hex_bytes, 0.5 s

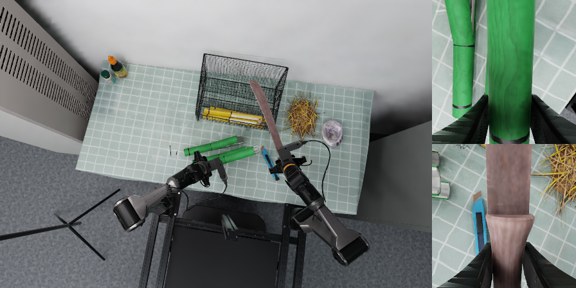R 276 1141 155, 2 90 44, 93 -18 32, 26. L -48 1187 130, 11 97 21, 31 17 -94, 34. Camera 1308, 0 98 19, 100 0 0

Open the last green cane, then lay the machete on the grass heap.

70EA8C8EE776827B2AFFF779911AE16847CF868FFF
